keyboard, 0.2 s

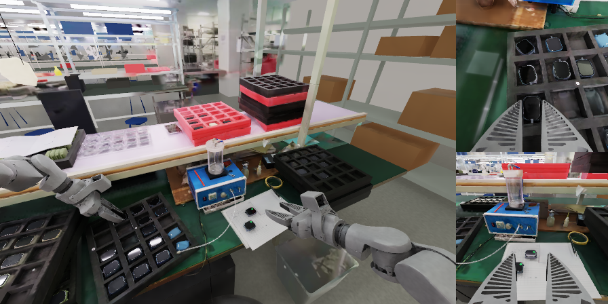R 176 518 473, -45 47 76, 86 0 51, 61. L -457 629 531, 36 90 24, 56 0 -83, 35. Base. Camera 671, 0 51 86, 100 0 0

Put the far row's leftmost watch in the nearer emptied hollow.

L> d1 r4 x3
